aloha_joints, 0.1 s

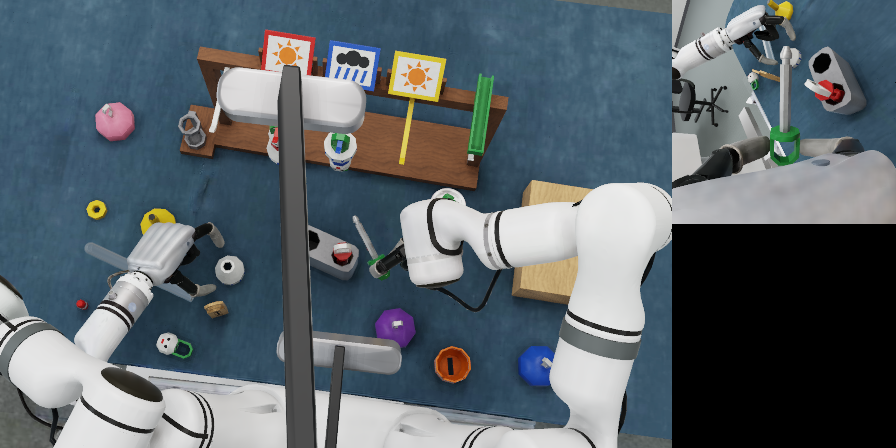R joints 98 -63 27 -115 89 62 -41, 253 -38 185, -24 72 -66, 57 -44 -69, 25, tips -1 94 124, -16 117 151, -14 79 81, -30 80 71, -46 83 61. L joints -26 -88 22 -87 73 77 -4, 262 227 30, -2 -77 -64, 100 -3 0, 62, tips 3 79 136, 19 135 150, 18 80 81, 34 81 71, 54 79 71. Camera -4 -1 1354, 26 3 -97, 11 -99 0
[-0.451, -1.541, 0.375, -1.517, 1.271, 1.343, -0.072, 0.65, 0.003, 0.079, 0.136, 0.019, 0.135, 0.150, 0.018, 0.080, 0.081, 0.034, 0.081, 0.071, 0.054, 0.079, 0.071, 1.706, -1.104, 0.475, -2.005, 1.559, 1.087, -0.710, 0.26, -0.001, 0.094, 0.124, -0.016, 0.117, 0.151, -0.014, 0.079, 0.081, -0.030, 0.080, 0.071, -0.046, 0.083, 0.061]

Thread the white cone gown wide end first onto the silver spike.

[-0.449, -1.580, 0.366, -1.498, 1.255, 1.336, -0.052, 0.72, 0.003, 0.079, 0.136, 0.019, 0.135, 0.150, 0.018, 0.080, 0.081, 0.034, 0.081, 0.071, 0.054, 0.079, 0.071, 1.706, -1.104, 0.475, -2.005, 1.559, 1.087, -0.710, 0.00, -0.001, 0.094, 0.125, -0.016, 0.116, 0.150, -0.014, 0.079, 0.081, -0.030, 0.080, 0.071, -0.046, 0.083, 0.061]
